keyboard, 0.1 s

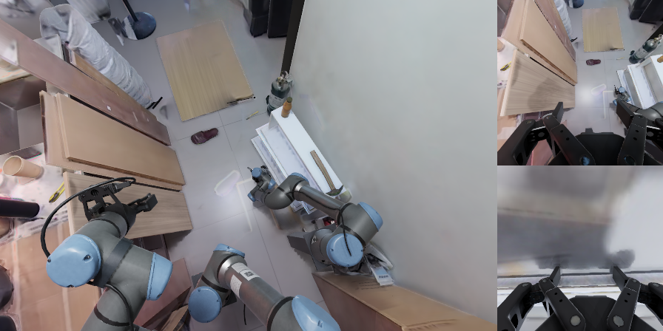R 173 1841 454, 39 90 18, -43 0 90, 88. L -341 662 80, -17 88 44, 95 2 33, 87. Camera 1847, 0 96 28, 100 0 0

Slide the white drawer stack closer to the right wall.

R> d1 x1
